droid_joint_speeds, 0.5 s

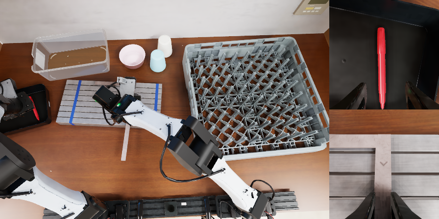R joints 53 145 119 -39 34 51, 423 149 50, 64 -6 -77, -10 -99 -1, 17. L joints 41 119 86 -30 6 11, 393 559 80, 41 20 -89, 47 -88 2, 40. Camera 71 25 795, 37 -2 -93, -4 -100 0

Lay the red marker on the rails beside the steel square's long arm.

[0.00, -0.02, -0.03, 0.03, -0.01, 0.00, 0.48, 0.00, 0.00, 0.00, 0.00, 0.00, 0.00, 0.56]
